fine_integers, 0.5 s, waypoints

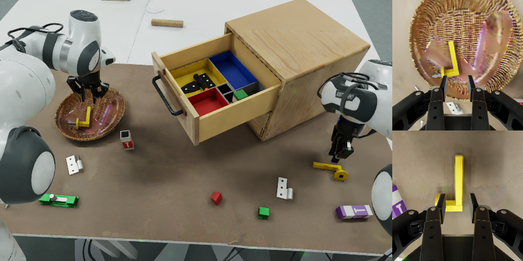R 468 -460 64, -30 4 -95, 94 -14 -30, 34. L 632 424 132, -4 28 -96, 2 -96 -28, 35. Camera -2 -3 862, 57 3 -82, 5 -100 0
46803,-45962,6365,-21946,-18854,2946,3407,63164,42360,13248,-28539,-393,490,3484

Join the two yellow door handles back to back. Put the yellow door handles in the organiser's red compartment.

46837,-45947,6365,-21946,-18854,2946,3381,63432,44893,6988,-27877,-2651,462,3510
